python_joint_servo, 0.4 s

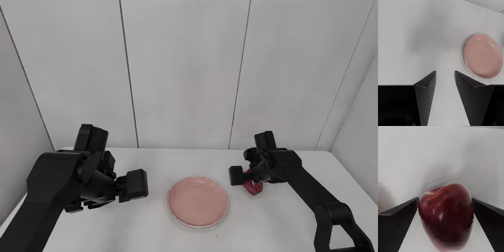R joints 6 121 110 -46 0 0, 538 -195 35, 55 6 -83, 10 -100 -1, 85. L joints -2 86 96 -69 8 -13, 354 211 156, 50 -16 -85, 8 -97 23, 30. Camera -27 49 617, 84 -2 -54, -1 -100 3
right.servo_j([0.104, 2.114, 1.926, -0.795, -0.002, 0.008])
right.gripper.move(0.085)
left.servo_j([-0.042, 1.504, 1.681, -1.208, 0.135, -0.226])
left.gripper.move(0.030)

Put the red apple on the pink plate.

right.servo_j([0.104, 2.119, 1.927, -0.790, -0.002, 0.007])
right.gripper.move(0.030)
